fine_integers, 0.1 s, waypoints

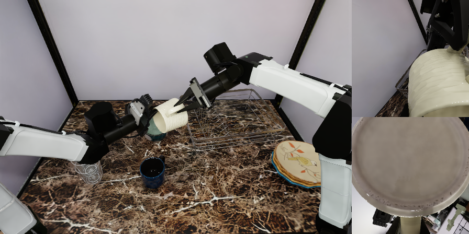R 298 3 296, -19 86 -48, -64 -48 -60, 19. L 342 80 256, 65 -76 2, -68 -59 -44, 6. Camera -179 20 667, 76 -1 -65, -1 -100 0
29826,314,29580,-20353,6276,6333,1891,34184,8014,25576,15907,-12326,20169,633

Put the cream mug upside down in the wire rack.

29772,299,29872,-20260,6186,6206,0,34137,7975,25759,15881,-12346,20189,0
